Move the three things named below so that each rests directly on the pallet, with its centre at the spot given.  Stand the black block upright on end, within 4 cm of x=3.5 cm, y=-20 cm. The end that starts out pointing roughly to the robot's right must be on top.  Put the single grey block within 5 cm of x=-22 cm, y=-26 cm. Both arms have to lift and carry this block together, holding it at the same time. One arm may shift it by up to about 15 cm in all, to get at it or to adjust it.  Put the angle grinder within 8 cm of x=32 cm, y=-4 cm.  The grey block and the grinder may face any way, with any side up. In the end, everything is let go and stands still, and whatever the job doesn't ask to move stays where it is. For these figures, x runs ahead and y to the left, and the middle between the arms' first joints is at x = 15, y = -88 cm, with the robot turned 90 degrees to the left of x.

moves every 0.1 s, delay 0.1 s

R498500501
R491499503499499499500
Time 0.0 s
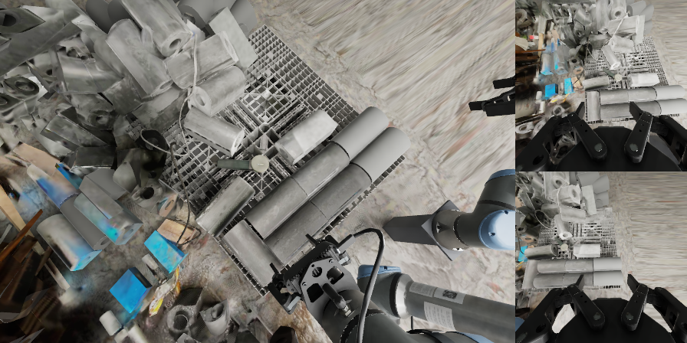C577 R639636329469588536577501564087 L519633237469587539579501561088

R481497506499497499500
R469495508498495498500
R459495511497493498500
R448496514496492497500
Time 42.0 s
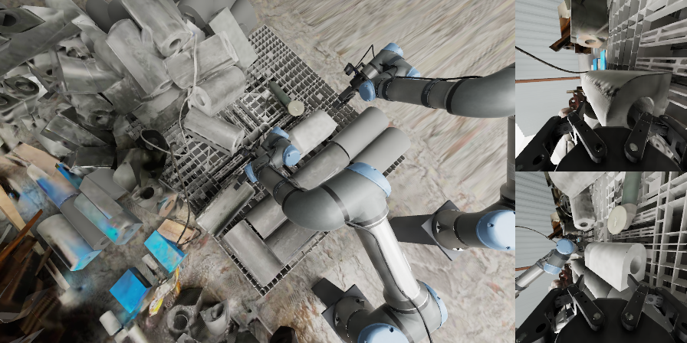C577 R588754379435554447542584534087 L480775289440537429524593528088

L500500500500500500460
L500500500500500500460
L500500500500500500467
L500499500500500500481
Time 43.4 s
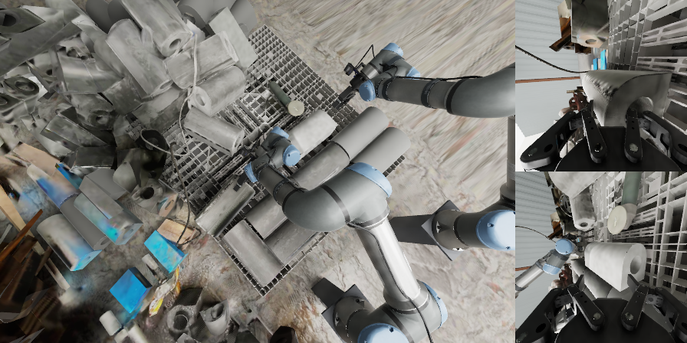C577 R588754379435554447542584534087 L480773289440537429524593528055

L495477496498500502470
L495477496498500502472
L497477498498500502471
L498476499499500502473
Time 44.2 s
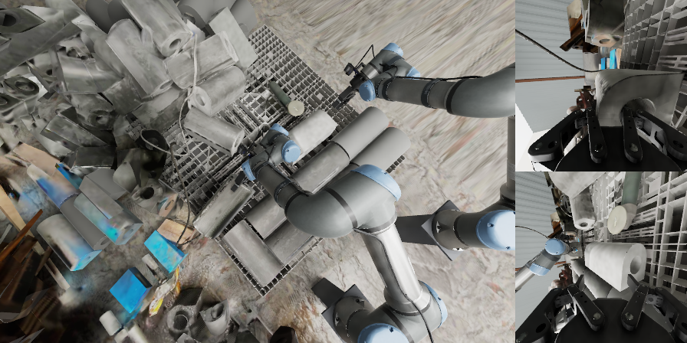C577 R588754379435554447542584534087 L479762287440533427522594525042

L499516499500500500476
L503514502500500500476
L501513501500500500476
L502511500
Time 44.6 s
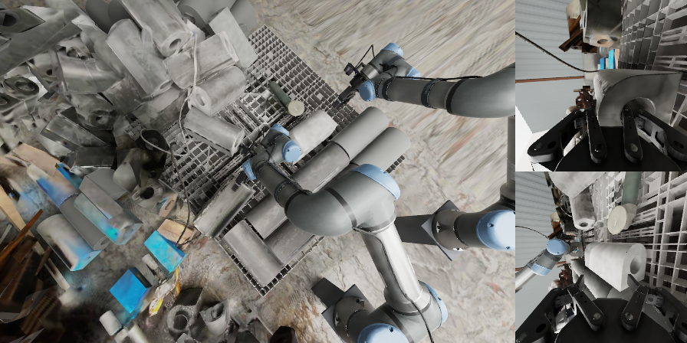C577 R588754379435554447542584534087 L479763288440533427522594525043

L500513499
L500513500
L501509498500500500474
L504508502501500500475
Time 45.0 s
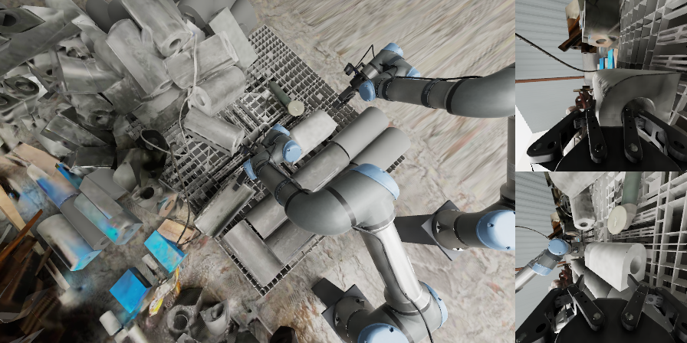C577 R588754379435554447542584534087 L480764288440533427522594524044

L502513502501500500475
L502515502
L500506499499500500473
L500503497499500500472
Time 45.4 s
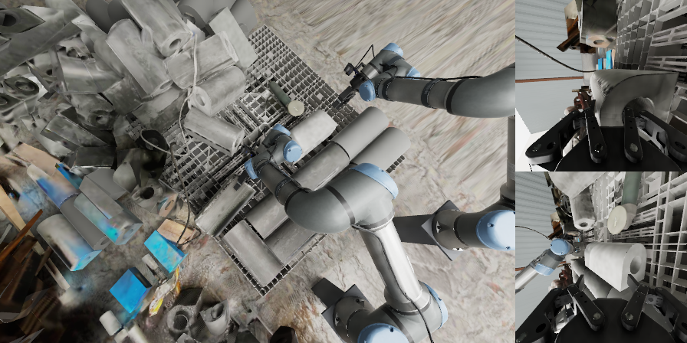C577 R588754379435554447542584534087 L481766289440534428522594525046

L500503498499500500472
L500503498
L500503498
L500503498
L500503498
L500503498
L500502497
L500502498
L500502498
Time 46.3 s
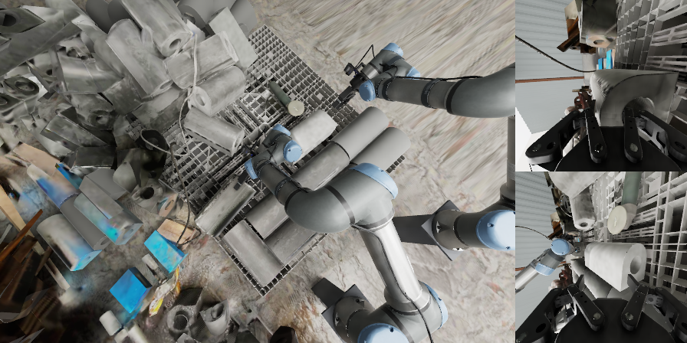C577 R588754379435554447542584534087 L481767289439533428522594525046

L500502498
L500502498
L500502498
L500502498
L502498502501500500490
L505494506
L505489505502501500490
L503485504
L500500500500500500490
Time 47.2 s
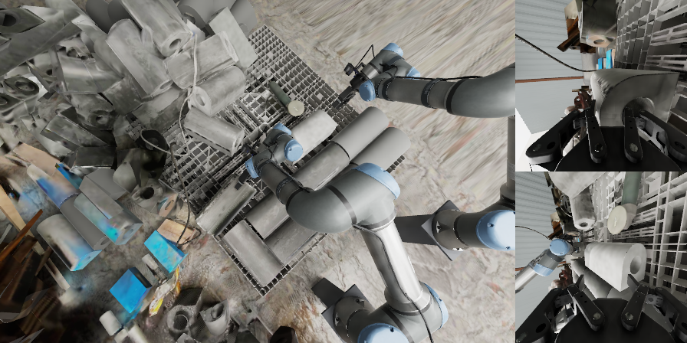C577 R588754379435554447542584534087 L482766290440534428522594525046

L500500500
hold
hold
hold
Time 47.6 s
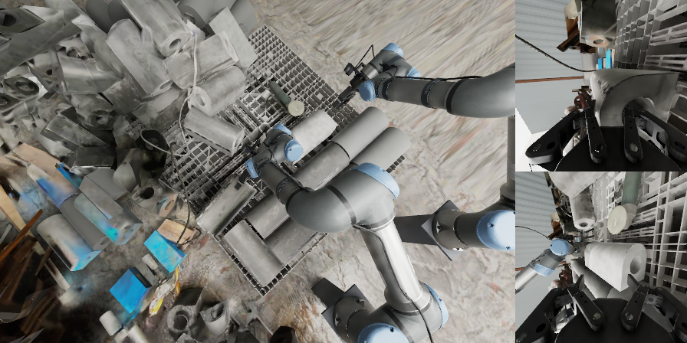C577 R588754379435554447542584534087 L482766290440534428523594525046

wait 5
L501498500
L502496500501502501490
L502493499
L501491500
L498488500
L497486499
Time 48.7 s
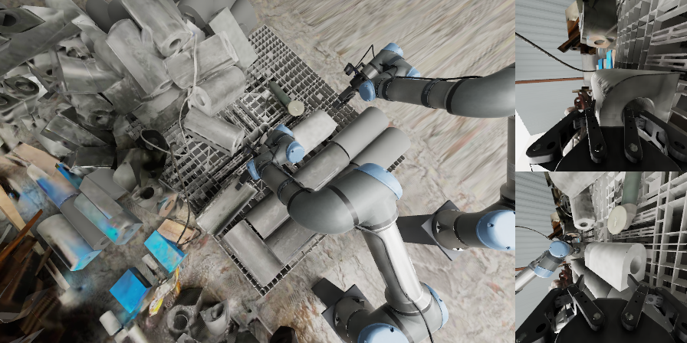C577 R588754379435554447542584534087 L482765289438534429522594525045

L497483498501500499490
L497482498501500499476
L497482498501500499477
L497482498501500500478
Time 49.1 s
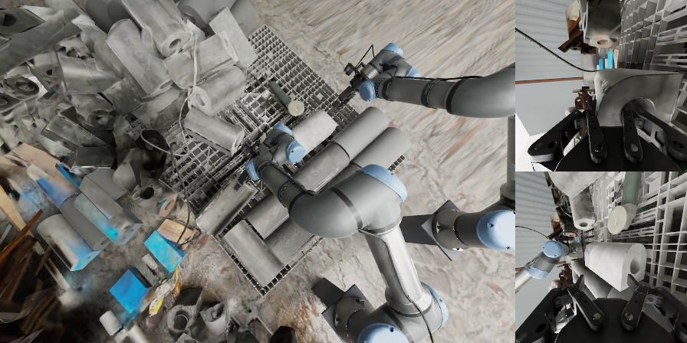C577 R588754379435554447542584534087 L481760288439535429523594526042

L497482500502500499490
L498481501503500499478
L500481504505501497468
L500500500500500500469
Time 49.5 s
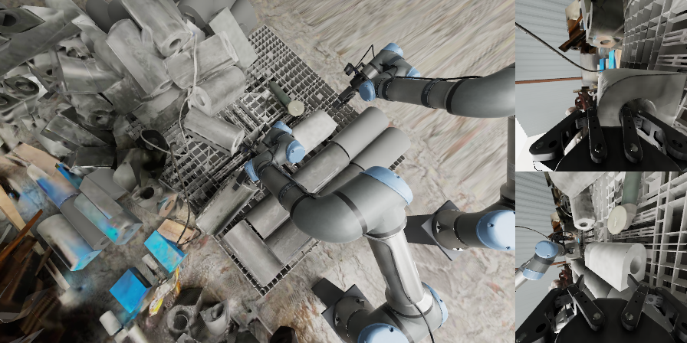C577 R588754379435554447542584534087 L481756288439536429524593527039

L500500500500500500468
hold
L500502501
L500501500
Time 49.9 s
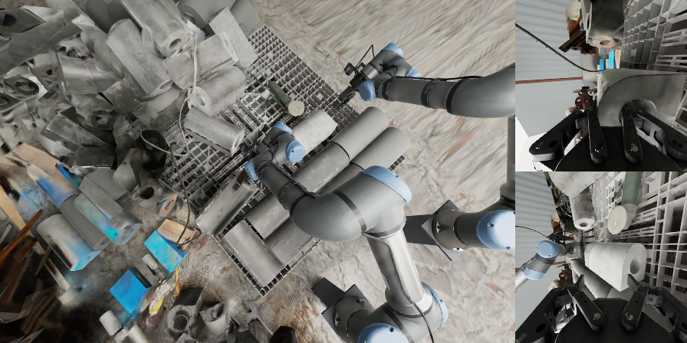C577 R588754379435554447542584534087 L481756288439536429524593527039

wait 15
L502499501
L504498503
L506498504
L505497506
L505496506502500500490
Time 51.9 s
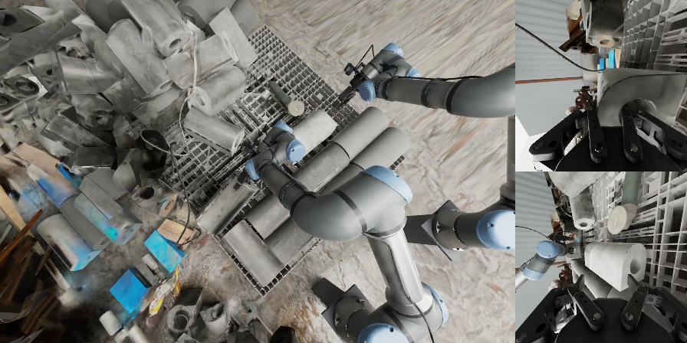C577 R588754379435554447542584534087 L482756288440536429524593527039

L505495507
L506494508
L506493509502501500490
L506491509502501499490
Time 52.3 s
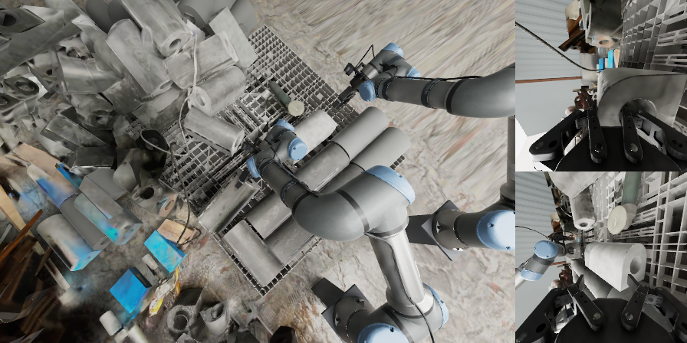C577 R588754379435554447542584534087 L483755290440537429525593528039

L506489509503501498490
L505488509503500498490
L504487509504500498490
L500500500500500500490
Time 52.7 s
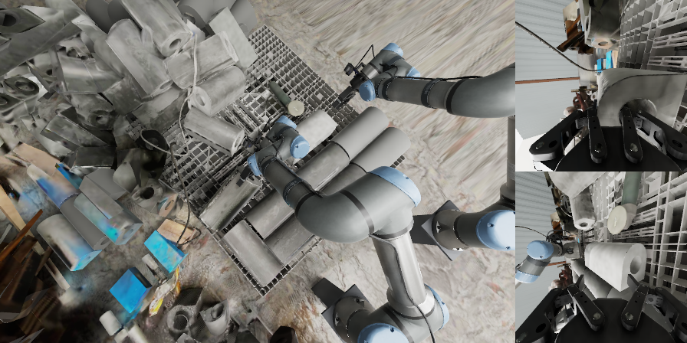C577 R588754379435554447542584534087 L485754292440540430527592530039

L500500500
L502495500
L502494501
L501497497
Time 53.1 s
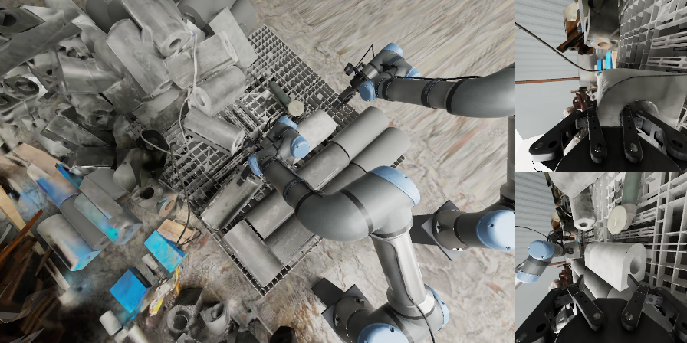C577 R588754379435554447542584534087 L485754292440540431527592530040

L500498497
hold
hold
hold
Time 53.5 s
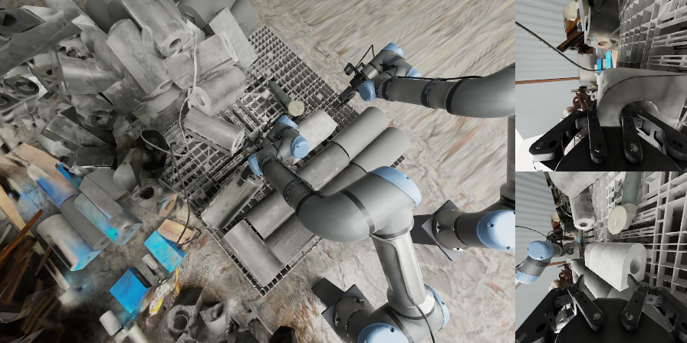C577 R588754379435554447542584534087 L485753292441540430527592530039

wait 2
L501499499
L503497500
L501494498
L499492497
L496489495503500499490
L493487494504500498490
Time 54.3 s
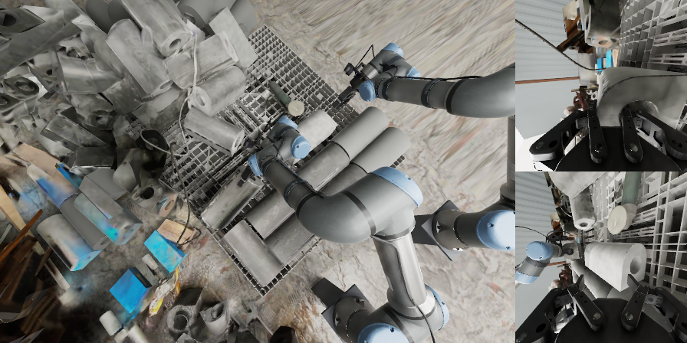C577 R588754379435554447542584534087 L486752291441541430527591530039

L491485492505500496490
L490484491505501496490
L489483490506501495490
L488483490506501495490
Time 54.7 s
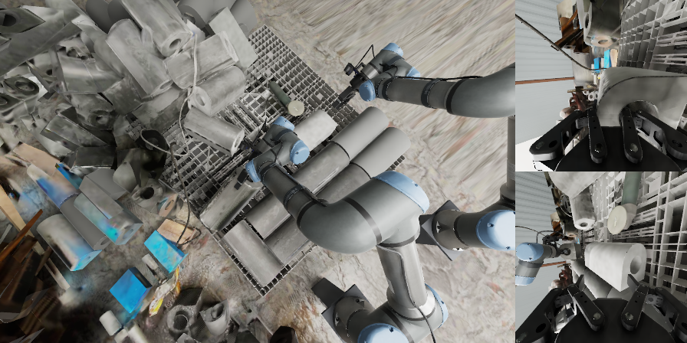C577 R588754379435554447542584534087 L482748287443549433533587536039

L488484490506500495490
L488485489506500495490
L488486489506500495490
L488486489507500495490
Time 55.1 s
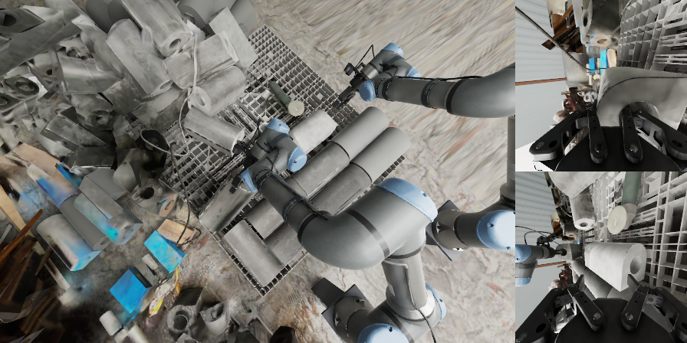C577 R588754379435554447542584534087 L479744283447557437538582542039

L489487490506500495490
L489487490506500496490
L491490493504500497490
L491490492504500497490
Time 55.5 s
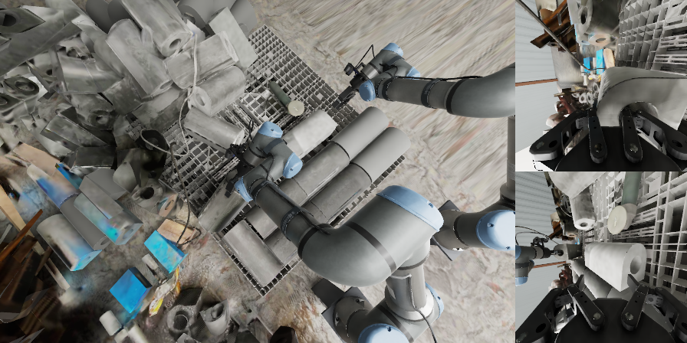C577 R588754379435554447542584534087 L475741279452565441544576548039

L490490492505500497490
L490490492504501497490
L490490493504500498490
L490489492504500497490
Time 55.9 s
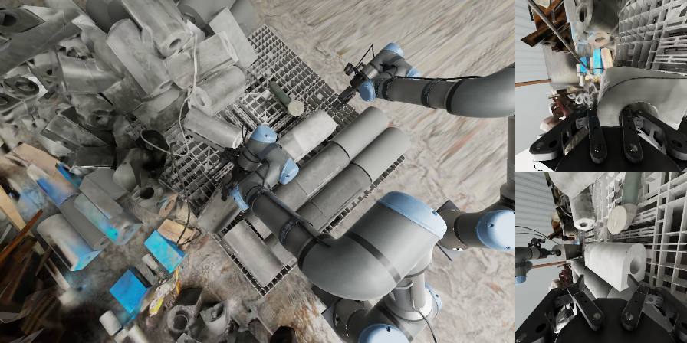C577 R588754379435554447542584534087 L473739276455570445547571552039

L490490492505500498490
L490491492505500497490
L490492493504500498490
L490491492504500497490
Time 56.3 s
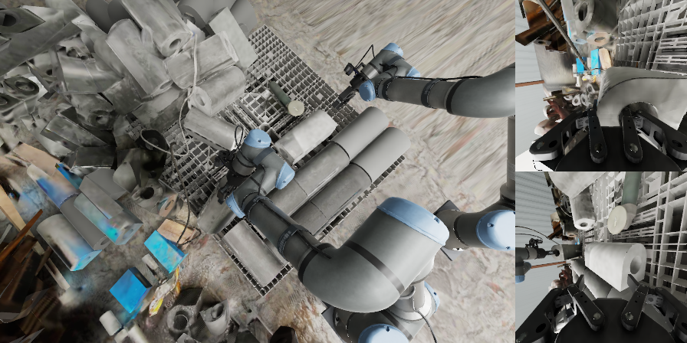C577 R588754379435554447542584534087 L470738273458575449551566555039

L491490492504500498490
L491489492505500497490
L493488495503500499490
L495489499
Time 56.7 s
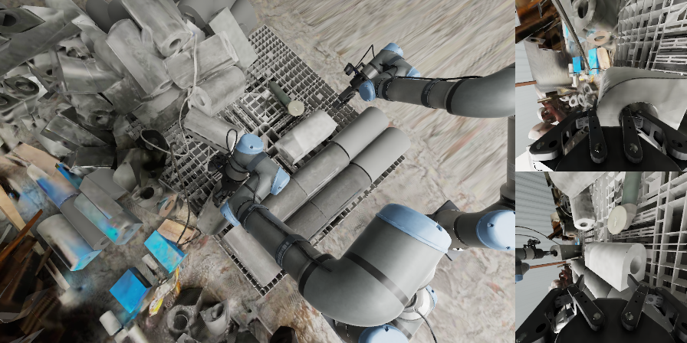C577 R588754379435554447542584534087 L467736270462579452553561559039

L498489501
L499489502
L499488503
L500488504
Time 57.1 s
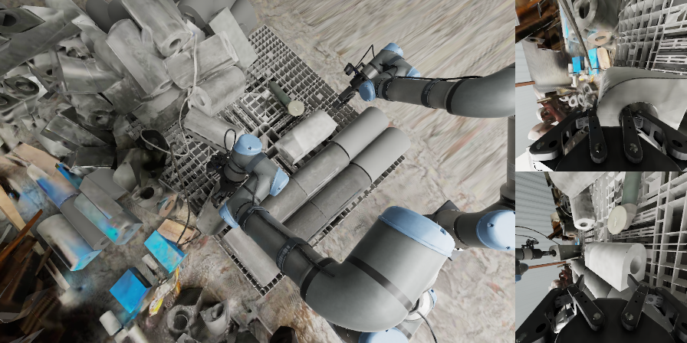C577 R588754379435554447542584534087 L467734270462580453554560559039

L501487505
L502487507
L503487508
L503487508
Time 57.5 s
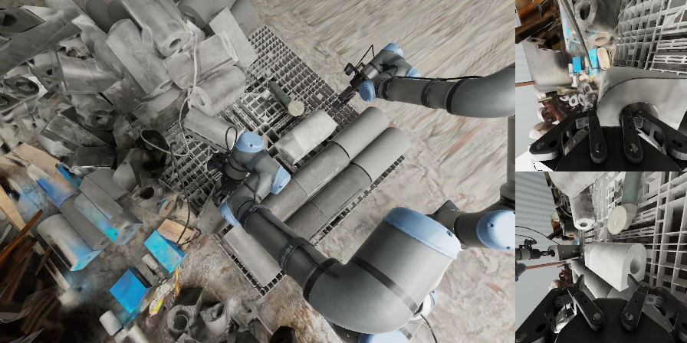C577 R588754379435554447542584534087 L468732271462580452554560559039

L502489505
L500492503
L498494502
L498494502
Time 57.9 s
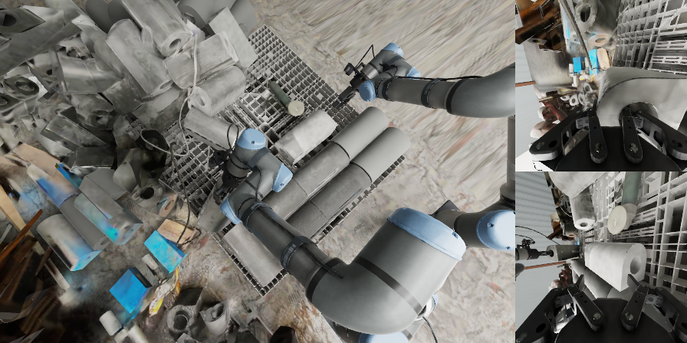C577 R588754379435554447542584534087 L469730273462580453554560559039

L498494501
L498495501
L498495501
L498495501
L498495501
L501494504500501500490
L503492508
L506490512501502499490
L506488515
L507489513501502500490
L506489514501502500490
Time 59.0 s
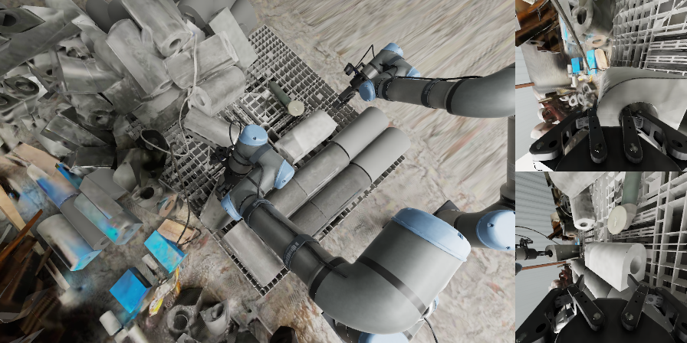C577 R588754379435554447542584534087 L472728276463580454556559558039

L507490513501503500490
L507489515502503500490
L508488515502503500490
L506489513
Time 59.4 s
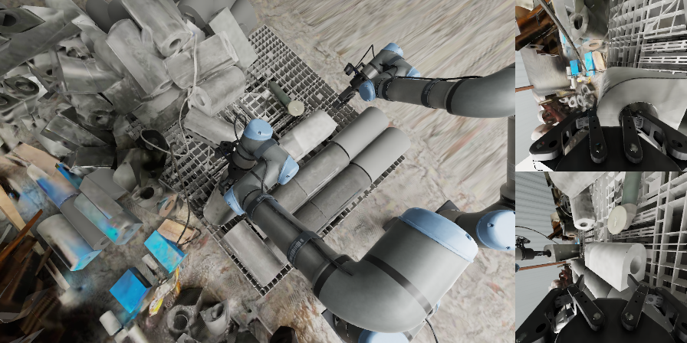C577 R588754379435554447542584534087 L475727280463581455558558557039

L506489514502502500490
L506489514501503500490
L507489515502503500490
L507488515501503500490
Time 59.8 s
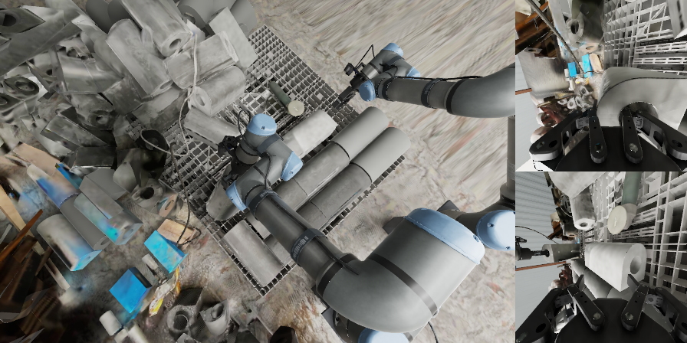C577 R588754379435554447542584534087 L478725285463583458561556556039

L507489515502502500490
L507488516502503500490
L505490513
L505489513501503500490
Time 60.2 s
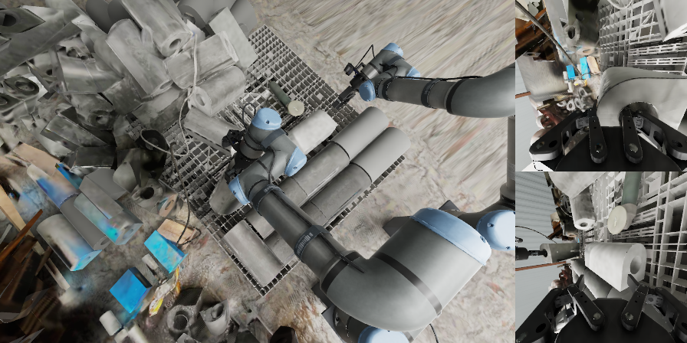C577 R588754379435554447542584534087 L481723290463584460563554555039

L506489513
L508490515501503500490
L507490516502502500490
L507490516502503500490
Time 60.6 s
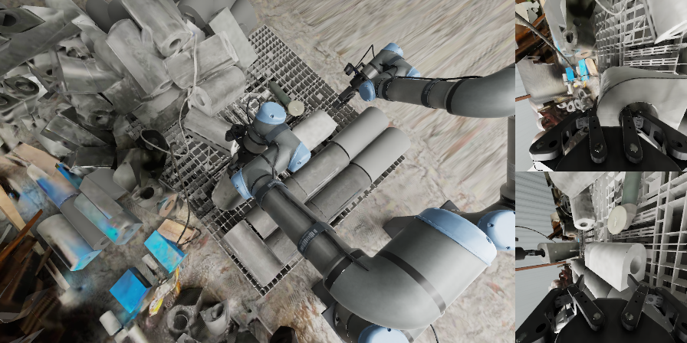C577 R588754379435554447542584534087 L483721294463584461566553553039

L506489516502503500490
L507491514501503500490
L506490515501502500490
L507490515501502500490
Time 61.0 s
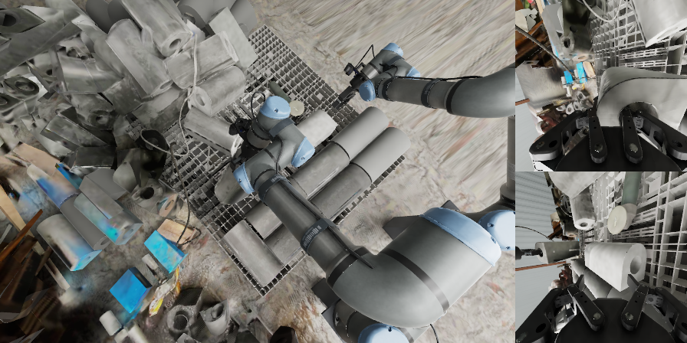C577 R588754379435554447542584534087 L486719299462585464568552552039

L507491516502503499490
L507492515502503499490
L507491515501503499490
L507490516501503500490
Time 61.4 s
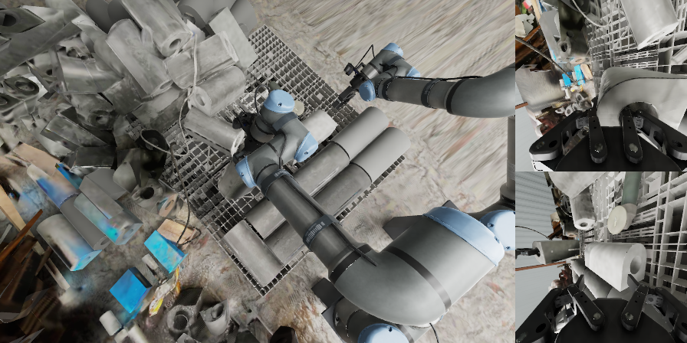C577 R588754379435554447542584534087 L489716304463587466571550550039

L507491516501503500490
L505494511
L504493511501502500490
L505494512
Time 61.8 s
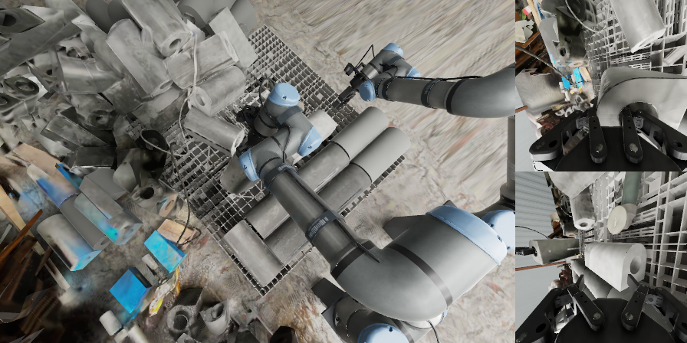C577 R588754379435554447542584534087 L491715308463587468572549549039

L507492516501503500490
L507492516501503500490
L507492516501503500490
L507492516501503499490
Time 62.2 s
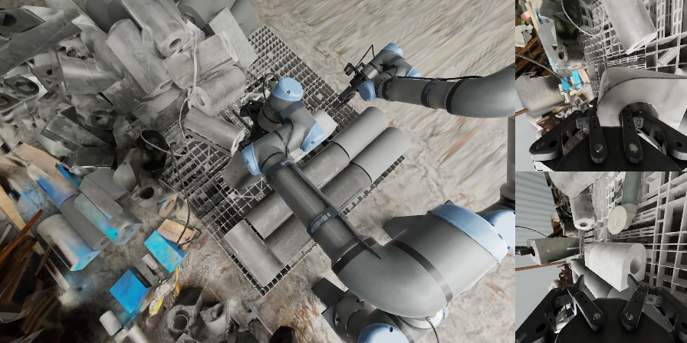C577 R588754379435554447542584534087 L494713313463588470575548547039

L507492516501503500490
L507492516501503500490
L507492517501503500490
L507492516501503500490
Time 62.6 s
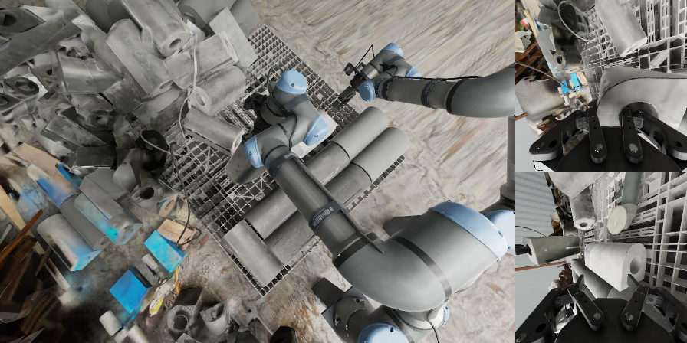C577 R588754379435554447542584534087 L496712318463588471576547545039

L507493516501503500490
L506493516501503500490
L506493516501503499490
L507492517501503500490
